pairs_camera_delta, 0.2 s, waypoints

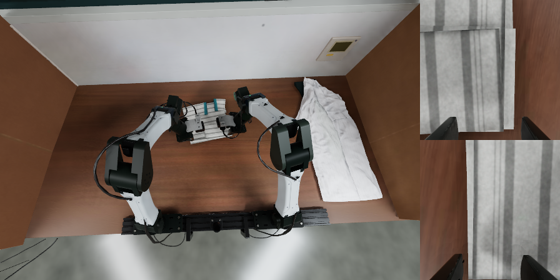R 96 -48 835, -37 41 83, -18 -91 37, 38. L -91 -23 811, 38 28 88, 22 90 -38, 42. Camera 804, -1 -37 -93

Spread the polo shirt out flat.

R: position x=-7 y=+10 z=+13 rotation rx=-0.1 ry=+2.1 rz=-0.1 grip=+1 | L: position x=+9 y=+6 z=+14 rotation rx=+0.3 ry=-0.9 rz=+0.9 grip=+1
